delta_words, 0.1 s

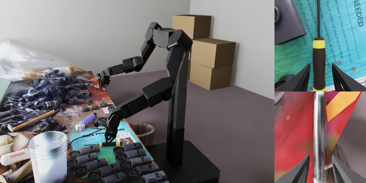R -330 769 2218, -27 92 28, 70 -1 72, 43. L -168 759 1250, -27 96 -2, -6 1 100, 40. Base. Camera 796, 0 34 94, 100 0 0

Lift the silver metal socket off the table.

R right 1 down 7 away 1 tipaway 0 open 1 L up 7 near 1 tipaway 0 open 1
